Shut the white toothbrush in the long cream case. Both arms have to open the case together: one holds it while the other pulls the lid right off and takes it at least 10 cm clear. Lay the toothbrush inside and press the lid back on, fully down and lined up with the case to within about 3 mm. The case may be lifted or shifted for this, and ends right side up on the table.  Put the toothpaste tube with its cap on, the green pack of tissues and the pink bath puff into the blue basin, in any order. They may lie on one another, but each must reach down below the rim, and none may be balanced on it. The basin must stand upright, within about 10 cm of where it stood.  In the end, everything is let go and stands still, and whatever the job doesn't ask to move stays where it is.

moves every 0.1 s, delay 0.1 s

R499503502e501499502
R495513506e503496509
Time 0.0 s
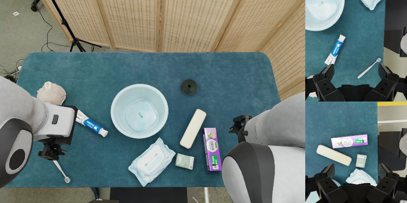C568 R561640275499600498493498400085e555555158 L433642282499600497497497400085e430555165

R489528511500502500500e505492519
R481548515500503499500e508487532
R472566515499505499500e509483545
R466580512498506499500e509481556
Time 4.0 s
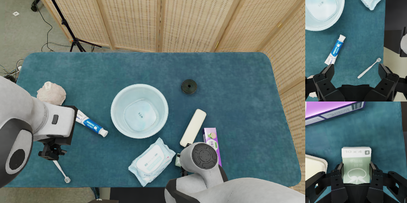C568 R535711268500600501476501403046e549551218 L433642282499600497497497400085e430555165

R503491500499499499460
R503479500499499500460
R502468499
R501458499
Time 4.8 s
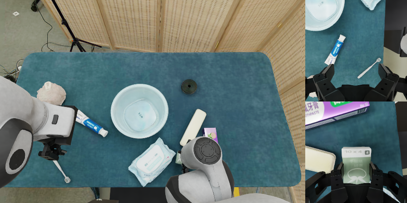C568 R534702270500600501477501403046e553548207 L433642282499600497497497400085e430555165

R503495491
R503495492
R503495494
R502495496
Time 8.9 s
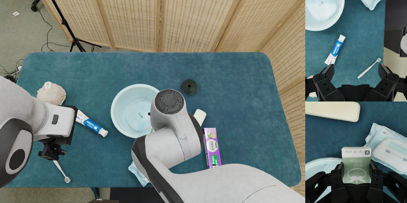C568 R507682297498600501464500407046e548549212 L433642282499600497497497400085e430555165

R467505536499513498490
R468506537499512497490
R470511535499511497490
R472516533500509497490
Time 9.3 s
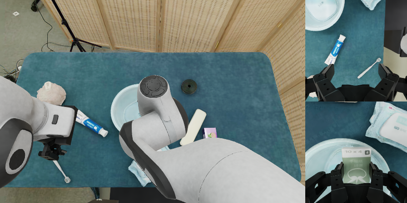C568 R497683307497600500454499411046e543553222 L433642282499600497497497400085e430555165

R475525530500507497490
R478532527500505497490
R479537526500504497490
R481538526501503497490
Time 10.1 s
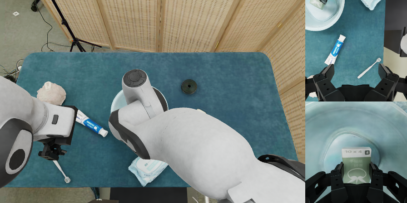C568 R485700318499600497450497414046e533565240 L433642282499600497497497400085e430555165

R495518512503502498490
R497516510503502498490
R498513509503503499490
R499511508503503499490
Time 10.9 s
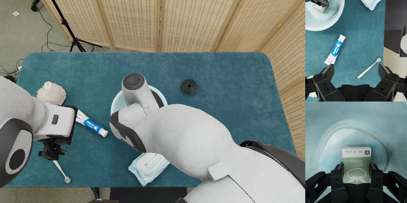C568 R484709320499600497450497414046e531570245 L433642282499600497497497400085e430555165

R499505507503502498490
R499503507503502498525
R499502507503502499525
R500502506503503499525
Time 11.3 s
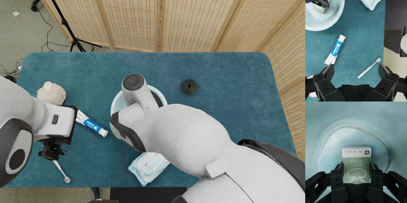C568 R484710320499600497450497413049e530571246 L433642282499600497497497400085e430555165

R500501505502502499518
R500500503502502499510
R500499502
hold
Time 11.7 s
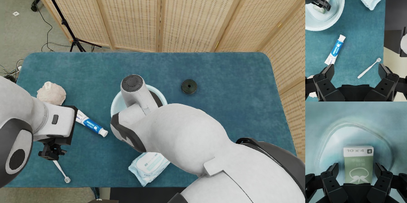C568 R484711322500600500448500414070e530572246 L433642282499600497497497400085e430555165

hold
hold
hold
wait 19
R501485499 L499510505500503500485
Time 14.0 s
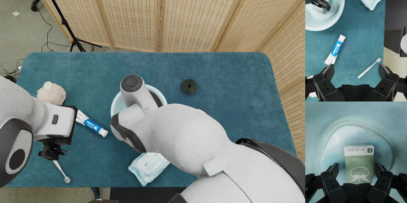C568 R484710322500600500448500415070e530571246 L433642282499600497497497400085e430554166

R501470499 L498520509500505500485
R501463498 L498526511500506500488
R508456495498496500500 L497535513499508500500
R514454492498493500500 L496540515499509500500
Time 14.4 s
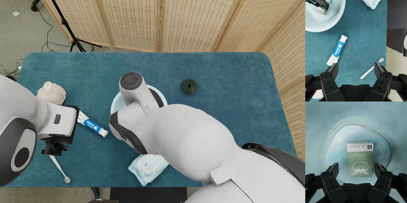C568 R484702323500600502448502415070e532568242 L433646284500600498493498400070e430553169

R514464491497492500500 L495535513499508500500
R523468488497488500500 L495536513499509500500
R529471486497484501500 L495536514499509500500
R527477486497485501500 L496532513500508500500
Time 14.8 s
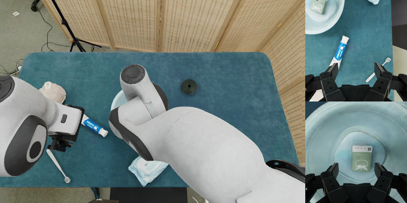C568 R488692322501600503455503411070e535562237 L432654288500600498486498401070e430551176

R532476484497481501500 L496536514500509501500
R534476482496478501500 L496539516500510501500
R526481484496481501500 L496533512499509501500
R526483483497480502500 L496537513499509501500
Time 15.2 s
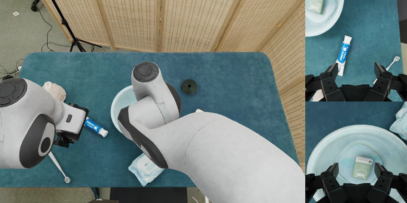C568 R498686320502600503471503404070e541557231 L432663292500600500478500402070e429548185

R525486481497477502500 L495540516499510500500
R527489479497474502500 L495544519500511500500
R528491479497472502500 L494548520499512500500
R528492479497472502500 L494550520499512501500
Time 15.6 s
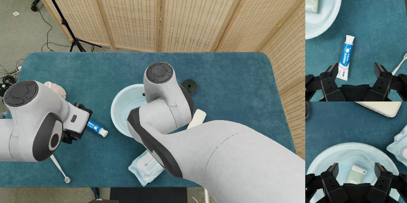C568 R507682316502600502493502400070e545554225 L431673296500600500470500405070e429547196

R528492480497471502500 L495551522499512501500
R527495480498471502500 L495550524499512501500
R527498481498471502500 L495550525499512500500
R527503481498471502500 L495550526499512500500
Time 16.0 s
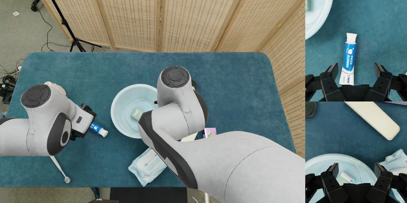C568 R516681311502600501520500402070e548551219 L429685301500600501459501409070e430548211

R527508483499471502500 L496550526499512500500
R528511484499471503500 L497538520499508500500
R528514485500471503500 L498526514499505500500
R529514486500472503500 L499514509
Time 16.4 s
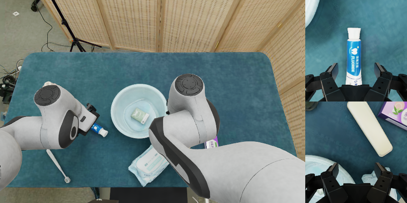C568 R525683306502600500547499412070e550550216 L428697306499600501450500414070e431551225

R529515486500472502500 L500507507
R527514487500473502500 L501503505
R524512489500476502500 L501503503
R520510491500479502500 L500504502
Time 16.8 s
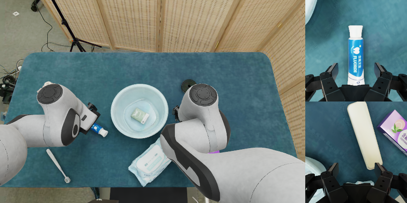C568 R534688302502600500569499427070e552550215 L428699308499600500448500414070e431552229

R513506495500485502500 L500504501
R510504497500488502500 L499504501
R508504498500489502500 L500502501
R508504499500490502500
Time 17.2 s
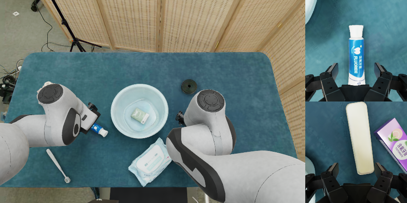C568 R538691299502600500579498439070e553550215 L428700308500600500448500415070e432552230

R509504499500491502500
R509504499500491502500
R509504499500491502500
R509504499500491502500
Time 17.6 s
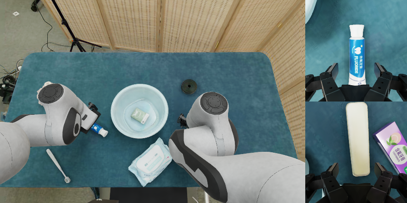C568 R541692298502600500584498445070e553550215 L428700308500600500448500415070e432553230

R506503501500494502500
R504502502500496502500
R502501503500497502500
R501500503
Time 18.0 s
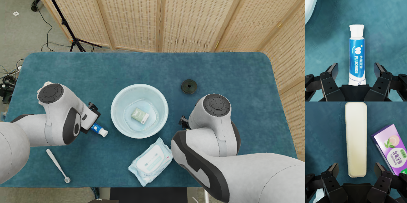C568 R542693297502600499586498449070e553550215 L428700308500600500448500415070e432553230

R501500503
R501500503
R501500503
R500500503
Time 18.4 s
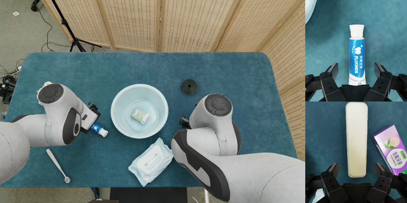C568 R543693297501600500587499450070e553550215 L428700308500600500448500415070e432553230

R499500502
R498500502
R497500502
R498500502
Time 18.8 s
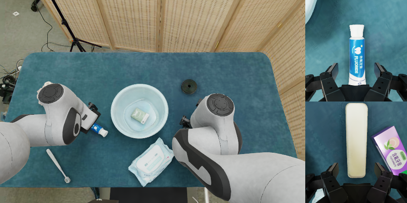C568 R543693297500600500587500451070e553550215 L428700308500600500448500415070e432553230

R499501502
hold
hold
hold
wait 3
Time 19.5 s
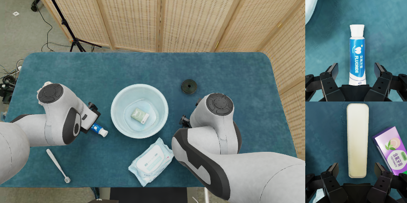C568 R543693298500600500587500451070e553550215 L428700308500600500448500415070e432553230

hold
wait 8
L499513500
L498525500
L498534500
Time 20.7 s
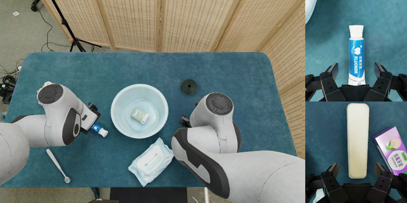C568 R543693298500600499587500451070e553550216 L428700308500600500448500414070e432553231

L498541502
L499534503
L500524505
L500514507
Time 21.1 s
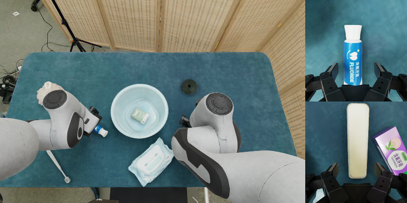C568 R543693298500600499587500451070e553550216 L428708306499600499450499413070e432555236

L500508509
L500506510501503499460
L500506510501503499460
L500506508501502499460
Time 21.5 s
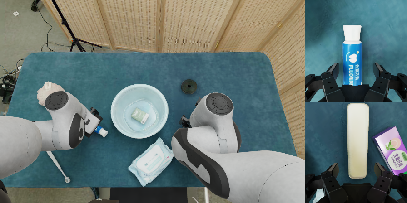C568 R543693298500600499587500451070e553550216 L428709306500600500449500414062e433556238

L499506505500501500460
L500505503500500500460
L500503501500500500463
L500491500500500500464
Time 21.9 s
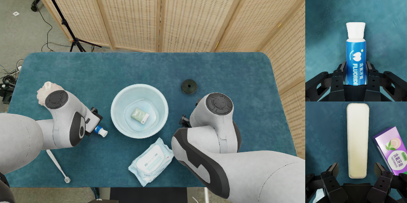C568 R543693298500600499587500451070e553550216 L428710308500600500448500415036e432557240

L500480500499500500464
L500468499499500500464
L500458498
L499461496
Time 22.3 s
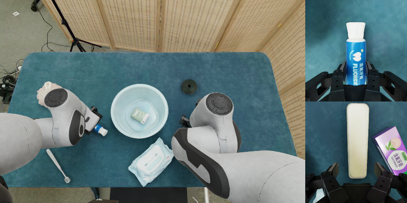C568 R543693298500600499587500451070e553550216 L428708309501600500448501415036e432556238

L498469494
L497479492
L497487490
L496491489
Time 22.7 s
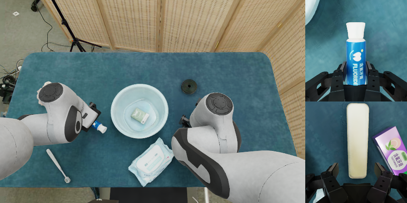C568 R543693298500600499587500451070e553550216 L428701310501600501448502415035e432554233

L497492490
L499493493
L502494495
L503497498
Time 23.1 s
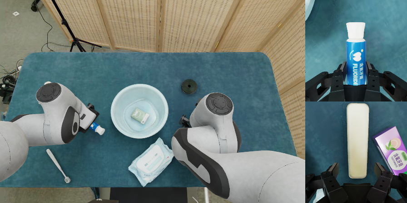C568 R543693298500600499587500451070e553550216 L427700308500600499448500415035e431553230

L502499500
hold
L499502501
L499502501
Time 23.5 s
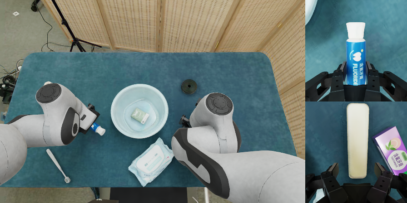C568 R543693298500600500587500451070e553550216 L428699307500600500448500414035e431552229

L499502501
L500502501
L500502501
L500502501
L500502501
L500502501
L500502502
L500502502
L500501502
L500500503
L500500503
L500500503
L500500503
L506479503
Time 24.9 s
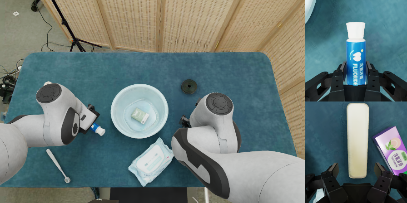C568 R543693298500600499587500451070e553550216 L428699307500600499448499414035e431552229

L511458504
L524446505
L534440505
L543451503
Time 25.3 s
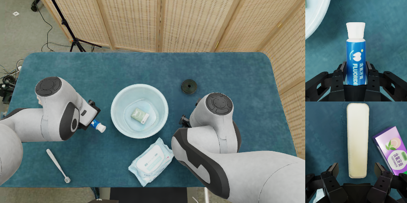C568 R543693298500600499587500451070e553550216 L431691310500600499448499415035e432551225

L547465502
L534481498
L533491499
L534497500
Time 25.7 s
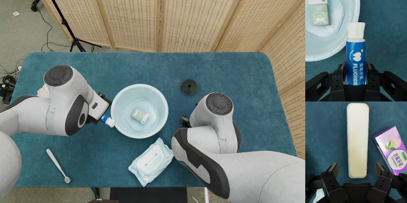C568 R543693298500600499587500451070e553550216 L444681313500600501447501415035e433549218

L540498503
L545500506
L548501507
L548502508
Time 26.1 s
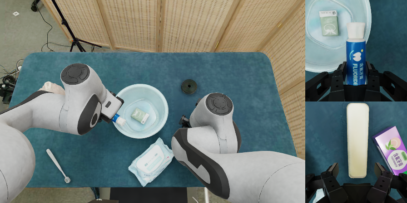C568 R543693298500600499587500451070e553550216 L455680314500600501447501415035e435549219

L547502509
L547502509
L546502509
L545502509
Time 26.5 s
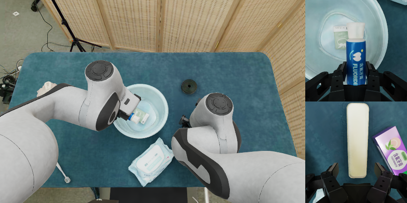C568 R543693298500600499587500451070e553550216 L470681316501600501447501415035e439551224

L541508509
L537514508
L528525507
L521534506
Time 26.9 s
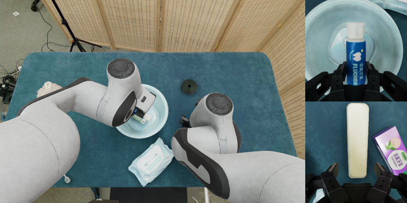C568 R543693298500600499587500451070e553550216 L482683319501600501447501415035e443553229

L513528505
L509529505
L507526505
L506524504
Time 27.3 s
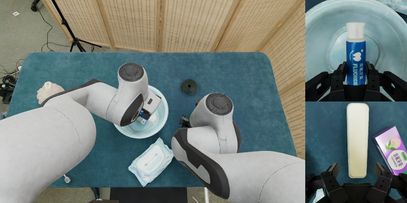C568 R543693298500600499587500451070e553550216 L485693319500600499448499415035e446557237

L505521503
L505518503
L504514503
L504511503
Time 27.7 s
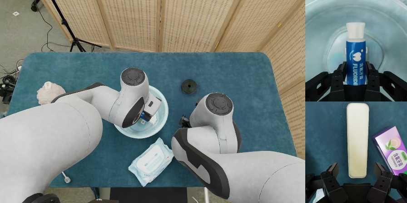C568 R543693298500600499587500451070e553550216 L486699319500600498448498415035e447559241

L503508503
L503507503
L502508503
L502509503
